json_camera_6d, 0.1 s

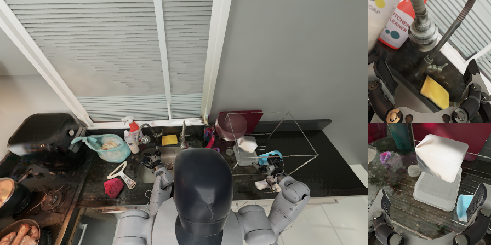R 484 231 956, -38 -52 77, 92 -33 23, 121. L -236 179 1062, -46 -76 45, 68 -63 -37, 104. Camera 1078, -1 -63 -77
{"right": {"position": [0.484, 0.231, 0.956], "rotation": [-0.130, -0.791, -0.597, 0.916, -0.327, 0.233], "gripper": 0.121}, "left": {"position": [-0.236, 0.179, 1.062], "rotation": [-0.568, -0.137, -0.812, 0.682, -0.631, -0.370], "gripper": 0.104}}

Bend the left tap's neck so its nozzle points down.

{"right": {"position": [0.484, 0.231, 0.956], "rotation": [-0.130, -0.791, -0.597, 0.916, -0.327, 0.233], "gripper": 0.121}, "left": {"position": [-0.253, 0.163, 1.084], "rotation": [-0.537, -0.088, -0.839, 0.670, -0.649, -0.360], "gripper": 0.105}}
